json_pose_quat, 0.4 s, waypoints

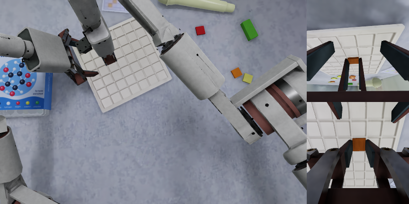R 483 72 22, -1 0 -100, 92 39 0, 24. L 475 121 7, 15 -45 -88, 95 32 0, 78. Camera 286 -12 587, 11 -7 -99, -5 -100 6
{"right": {"position": [0.483, 0.072, 0.022], "rotation": [0.003, -0.550, -0.835, 0.001], "gripper": 0.024}, "left": {"position": [0.475, 0.121, 0.007], "rotation": [0.199, 0.563, 0.789, -0.143], "gripper": 0.078}}

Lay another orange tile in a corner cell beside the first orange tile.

{"right": {"position": [0.482, 0.073, 0.022], "rotation": [0.003, -0.550, -0.835, 0.000], "gripper": 0.034}, "left": {"position": [0.474, 0.122, 0.004], "rotation": [0.196, 0.563, 0.790, -0.141]}}
